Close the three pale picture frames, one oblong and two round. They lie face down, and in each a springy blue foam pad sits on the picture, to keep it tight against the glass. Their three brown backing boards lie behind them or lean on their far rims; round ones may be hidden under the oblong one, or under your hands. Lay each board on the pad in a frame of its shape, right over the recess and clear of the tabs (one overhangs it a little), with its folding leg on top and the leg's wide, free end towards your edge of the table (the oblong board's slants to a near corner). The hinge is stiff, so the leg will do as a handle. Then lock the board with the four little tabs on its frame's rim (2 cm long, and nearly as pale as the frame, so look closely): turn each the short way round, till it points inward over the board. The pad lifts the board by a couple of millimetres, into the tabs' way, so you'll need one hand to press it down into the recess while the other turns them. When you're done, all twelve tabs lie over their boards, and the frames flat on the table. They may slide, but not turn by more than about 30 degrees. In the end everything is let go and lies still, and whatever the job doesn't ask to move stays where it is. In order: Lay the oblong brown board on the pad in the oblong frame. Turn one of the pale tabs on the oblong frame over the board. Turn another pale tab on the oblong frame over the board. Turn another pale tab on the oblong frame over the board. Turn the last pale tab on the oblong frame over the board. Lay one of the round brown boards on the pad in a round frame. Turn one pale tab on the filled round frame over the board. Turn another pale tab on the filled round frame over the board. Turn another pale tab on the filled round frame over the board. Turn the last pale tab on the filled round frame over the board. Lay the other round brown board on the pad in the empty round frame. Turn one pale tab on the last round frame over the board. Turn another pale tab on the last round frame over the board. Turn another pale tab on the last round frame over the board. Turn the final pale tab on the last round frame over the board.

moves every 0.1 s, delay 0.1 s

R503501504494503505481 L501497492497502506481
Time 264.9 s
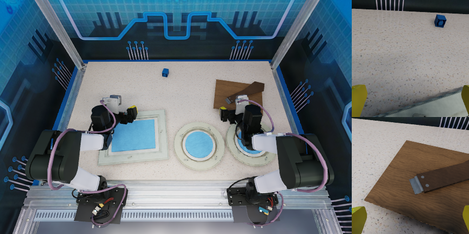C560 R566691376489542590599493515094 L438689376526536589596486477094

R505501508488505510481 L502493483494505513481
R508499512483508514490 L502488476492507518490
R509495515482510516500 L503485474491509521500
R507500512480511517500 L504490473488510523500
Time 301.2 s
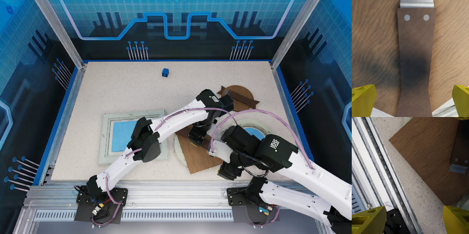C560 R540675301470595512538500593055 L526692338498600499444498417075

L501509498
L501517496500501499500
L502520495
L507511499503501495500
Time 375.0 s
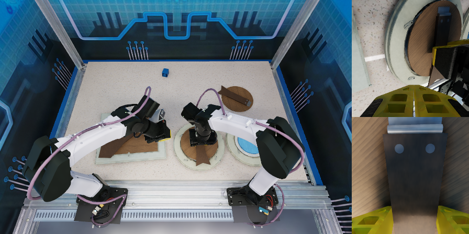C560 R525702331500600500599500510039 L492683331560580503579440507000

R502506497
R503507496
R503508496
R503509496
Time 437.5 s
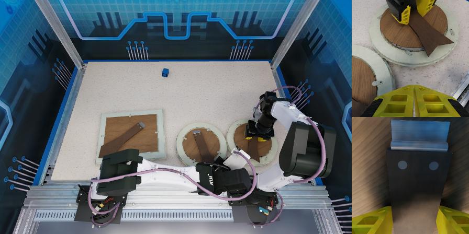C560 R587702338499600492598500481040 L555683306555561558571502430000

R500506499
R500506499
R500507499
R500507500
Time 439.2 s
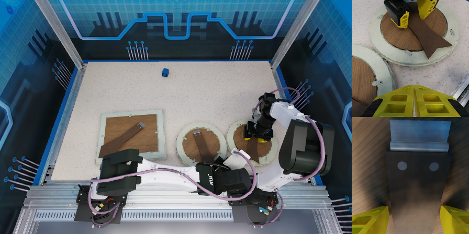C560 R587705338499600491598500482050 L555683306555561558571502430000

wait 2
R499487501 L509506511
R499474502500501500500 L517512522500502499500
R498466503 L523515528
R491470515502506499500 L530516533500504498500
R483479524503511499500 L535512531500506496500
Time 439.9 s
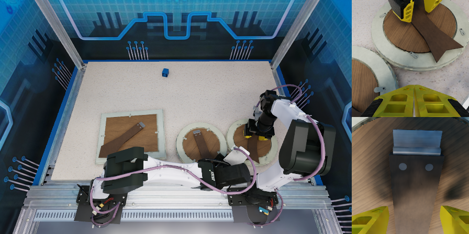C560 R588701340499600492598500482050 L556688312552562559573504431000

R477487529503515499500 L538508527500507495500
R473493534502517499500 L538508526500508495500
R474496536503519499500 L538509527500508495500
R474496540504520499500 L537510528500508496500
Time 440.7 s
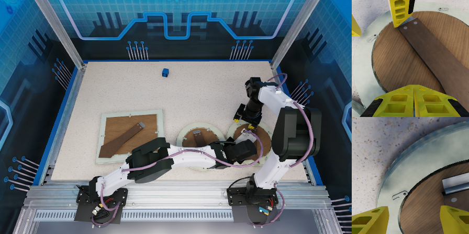C560 R578700356500600495580497440050 L573698334556561556569502428000

R494491508503568499500 L518513507500506497500
R495495508503553499500 L513511500500506497500
R495499508503534500500 L513510498500505496500
R494501508503518500500 L509516497499505499500
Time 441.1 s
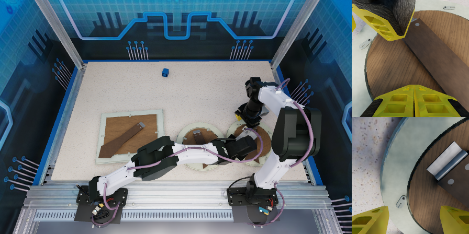C560 R578700356500600496541497409050 L575702336557561555568502427000

R494502506503509500500 L505523496498505502500
R494503504502505500500 L502529495497505504500
R494502502501503500500 L502526496498505504500
R494501501 L500526495497505505500
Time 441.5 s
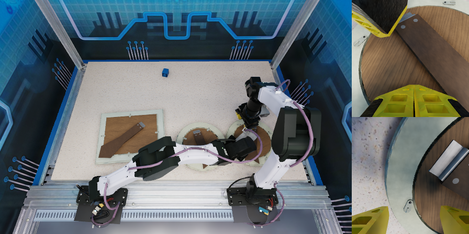C560 R578700358500600499535499406050 L575704335557562554568502427000

R495500501 L499530495497505506500
R495500500 L498532494497505506500
R494500500 L497535494496505507500
R495500500 L496537493496505508500
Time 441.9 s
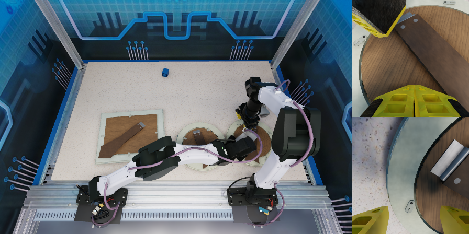C560 R577701358500600499534499406050 L575704335557562554568502426000

R496500499 L495540493496505509500
R499500500 L494542492495505510500
L494542492495505510500
L494541492495505510500
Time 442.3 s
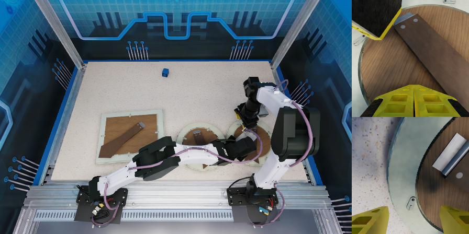C560 R576701358500600499533499406050 L575704336557562554568502426000

L494541492495505510500
L494541492495505510500
L493541492495505510500
L493541492495505510500
L492541493495505510500
L491539493495504509500
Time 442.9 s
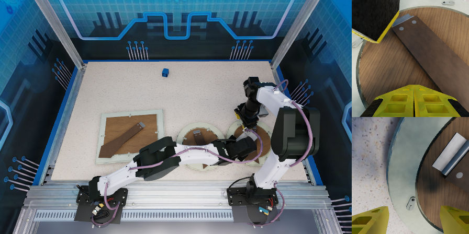C560 R576701358500600499533499406050 L576704336557561554567503426000

L491539493495504509500
L490539492495504509500
R499503500500500500475 L490540492495504510500
R498506500500500500475 L490540492495504510500
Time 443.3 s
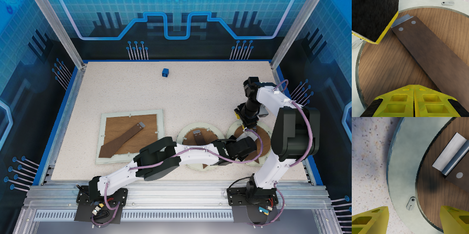C560 R576701358500600499533499406044 L576704336557561554567503426000

R498509500500500500487 L490540492495504510500
R499511500 L490540492495504509500
R499510500 L490539492495504509500
R499509501 L490540492495504509500
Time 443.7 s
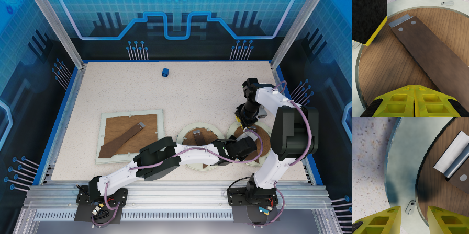C560 R576703358500600498534498406025 L576704336557561554567503426000

R500507501 L490540492495504510500
R500506501 L490540492495504510500
R499506501 L490540492495504509500
R499505501 L490539492495504509500
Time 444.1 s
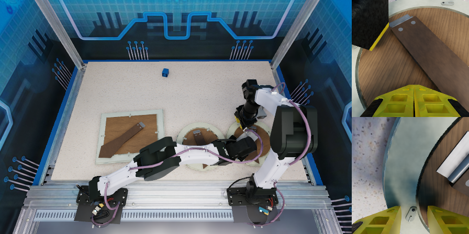C560 R576705358500600498534499406025 L576704336557561554567503426000

R500505500 L490540492495504509500
R500504500 L489540492495504509500
R500504500 L489540492495503509500
R499504500 L489540492495503509500
R500504500 L489540492494503509500
R500504500 L489540492495503509500
R500504499 L490540492495504509500
R499504499 L489540492494503509500
R499504499500500500484 L489540492495503509500
R500504499500500500484 L489540492495503509500
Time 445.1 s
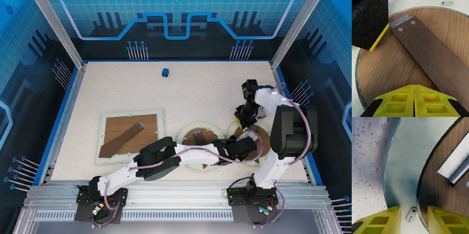C560 R576705359500600499534499406021 L576704336558561554567503426000

R501504497499500500492 L489540492495503509500
R500504496 L489540492494504510500
R500504497 L489540492494504510500
R500504497 L489540492494503510500
R501504497499479500500 L490539492495503509500
R501504497499458500500 L490539492495503509500
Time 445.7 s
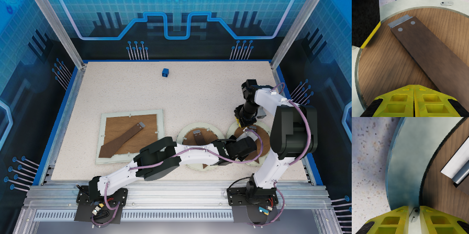C560 R576705359500600500536500407010 L576704336558561554567503426000

R501504497499440500500 L490539492495503509500
R502504497499431500500 L489539492495504509500
R502504497499426500500 L489539492495503509500
R502504497499424500500 L489540492494503510500
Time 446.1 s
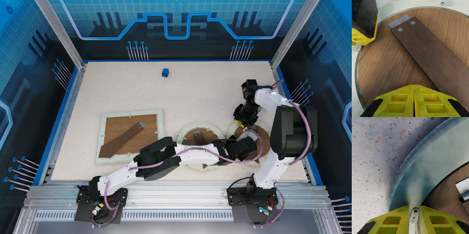C560 R576705358500600499576499435009 L576704336558561554567503426000

R502504497499423500500 L489540492494503510500
R503504497499422500500 L489540492495503509500
R503504496498421500500 L489539492495503509500
R502504496498421500500 L489539492495503509500
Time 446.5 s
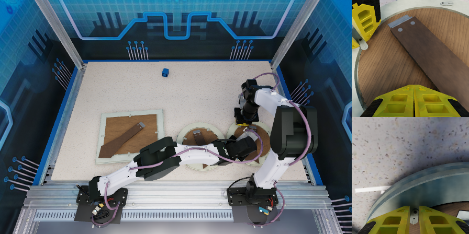C560 R576705358501600500600499501008 L576704336558561554567503426000

R502504496498442500500 L489540492494503510500
R502504496498463500500 L489540492494503510500
R502504496498480500500 L489540492495503509500
R502504496498489500500 L489539492495503509500
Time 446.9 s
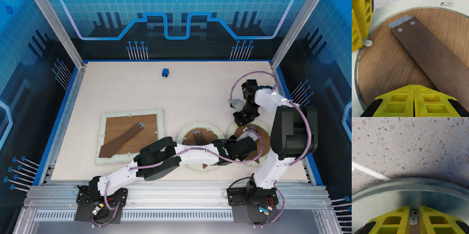C560 R576705359501600500586499551008 L577704336558561555567503426000

R502504496498494500500 L489539492495503509500
R503504496498496500500 L489540492494503510500
R503504496498497500500 L489540492494503510500
R502504496498497500500 L489540492494503510500
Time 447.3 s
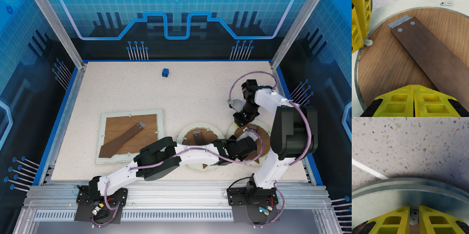C560 R576705359500600500584499555008 L577704336558561555567503426000

R503485496498498500516 L489539492495503509500
R503465496498498500516 L489539492495503509500
R517465492498499500509 L489539492495503509500
R531468490 L488540492494503510500
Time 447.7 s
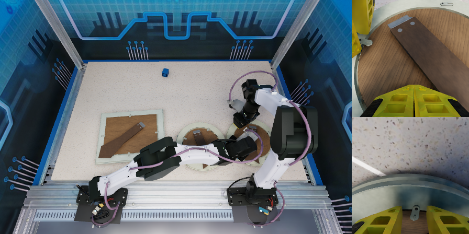C560 R577703358501600499583500556023 L577704336558561555567503426000

R539476485 L488540492494503510500
R543480483500499500500 L488540492494503510500
R542484482501498500500 L489539492495503509500
R542488480 L489539492495503509500
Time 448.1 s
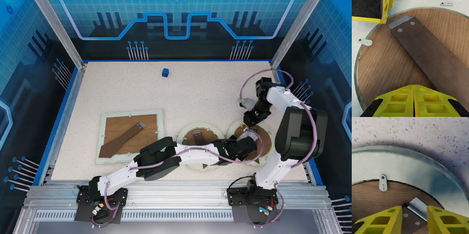C560 R588700356501600498585500553024 L577704336558561555567503426000

R531489483 L489539492495503509500
R531488486501497500500 L488540492494503510500
R532488488502497500500 L488540492494503510500
R535488487502498500500 L488540492494503510500
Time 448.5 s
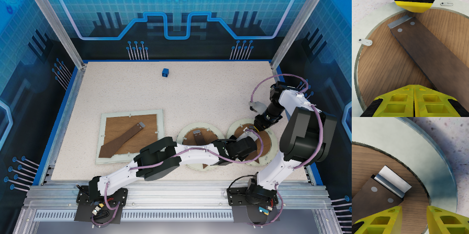C560 R599701352500600496585502552024 L577704336558561555567503426000

R532489488502498500500 L489539492495503509500
R520489493502496500500 L489539492495503509500
R510495497502496500500 L489539492495503509500
R505500499502496500500 L488540492494503510500
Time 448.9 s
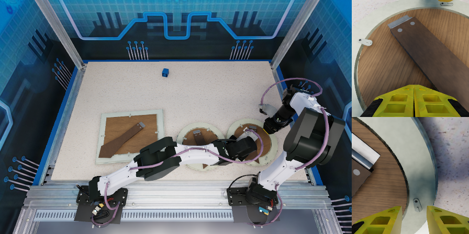C560 R608701348500600496586502552024 L577704336558561555567503426000

R503501500502498500500 L488540492494503510500
R504502500 L488540492494503510500
R504503501 L489539492495503509500
R504502501 L489539492495503509500
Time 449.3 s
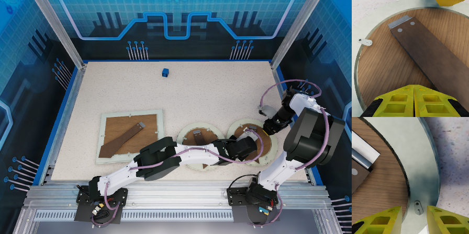C560 R608703348500600497585502552024 L577704336558561555567503426000

R504502501 L489539492495504509500
R504501501 L488540492494503510500
R504502501 L488540492494503510500
R504502501 L488540492494503510500
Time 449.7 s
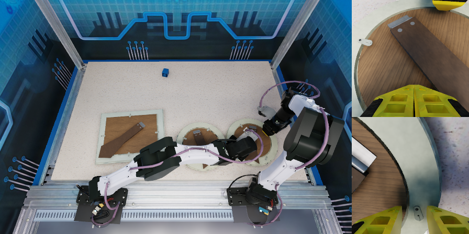C560 R608704348500600497585502552024 L577704336558561555567503426000

R504503501 L489539492495503509500
R504505501 L489539492495503509500
R504505500 L489539492495503509500
R504504500 L488540492494503510500
R503504500 L488540492494503510500
R503504500 L488540492494503510500
R504504500 L489539492495503509500
R504504500 L489539492495503509500
R503504500 L489539492494503509500
R503504500 L488540492494503510500
R505504500501499500485 L488540491494504510500
R506503500501499500485 L489539492495503509500
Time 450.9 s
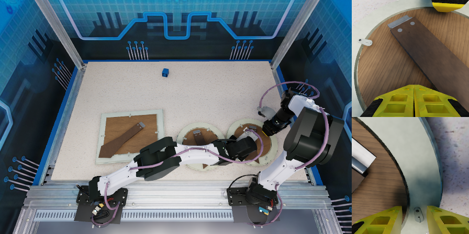C560 R609705348501600498585500552017 L577704336558561555567503426000

R503503500501519501492 L489539492495503509500
R501503498500540501500 L488539492495503510500
R501503498500558501500 L488540492494503510500
R501503498500567501500 L488540492494503510500
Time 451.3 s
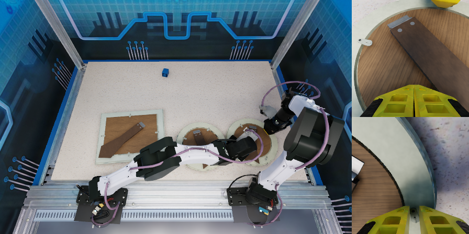C560 R609705348501600498593500536009 L577704336558561554567503426000

R501503498500572501500 L488539492495503510500
R500503498500575501500 L489539492495503509500
R500503499500576501500 L489539492495503509500
R500503499500576501500 L488539492495503510500
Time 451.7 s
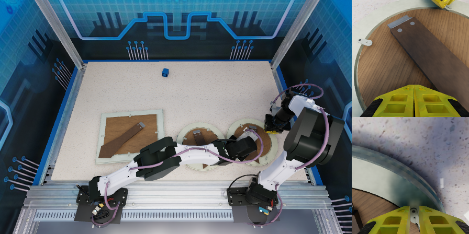C560 R609705348500600498596499471008 L577704336558561554567503426000

R500503499500576501500 L488540492494503510500
R500503499500576501500 L488540492494503510500
R500503499500556501500 L488539492495503510500
R500503499500536501500 L489539492495503510500
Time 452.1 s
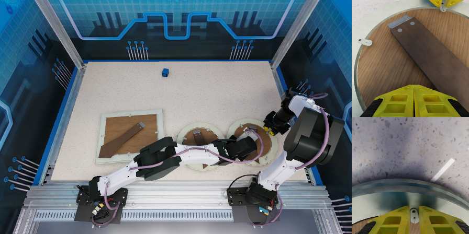C560 R608705348500600498548499412008 L577704336558561554567503426000

R501503499500519501500 L489539492495503509500
R501503499500510501500 L488539492495503509500
R501503499500506501500 L488539492495503510500
R500503499500504501500 L488540492494503510500
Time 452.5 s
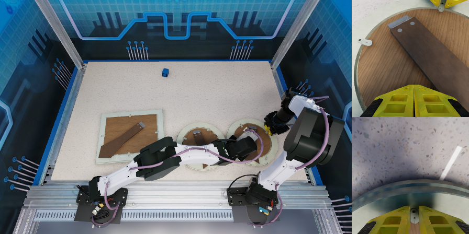C560 R608705349500600498535499406008 L577704336558561554567503426000

R500503499 L488540492494503510500
R500503499 L489539492495503510500
R501487499500501501516 L488539492495503510500
R501471498500501501516 L488539492495503510500
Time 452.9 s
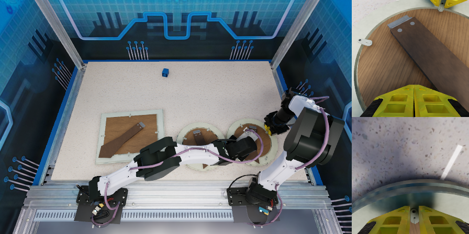C560 R608705348500600498534498406011 L577704336558561554567503426000

R498467490500497501510 L489539492495503510500
R494464480501493501500 L488539492495503509500
R490471465501487501500 L489539492495503509500
R487479454501483501500 L488539492495503510500
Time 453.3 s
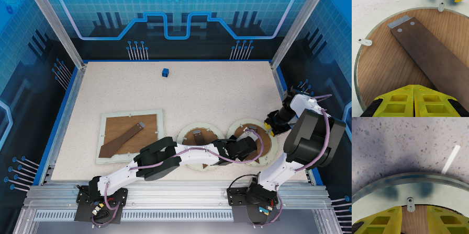C560 R608701347500600498537498407024 L577704336558561554567503426000

R488487457499485501500 L488540492494503510500
R489491458499484501500 L488540492494503510500
R489493459500482501500 L488539492495503510500
R491492463501484501500 L489539492495503509500
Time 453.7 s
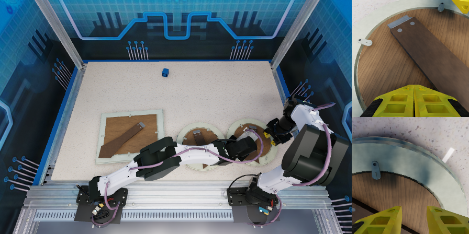C560 R604699334500600497550498413024 L577704336558561554567503426000

R492491465502483500500 L488539492495503509500
R492492468502484500500 L488539492495503510500
R490494467501484501500 L488540492494503510500
R493493475501487501500 L488540492494503510500
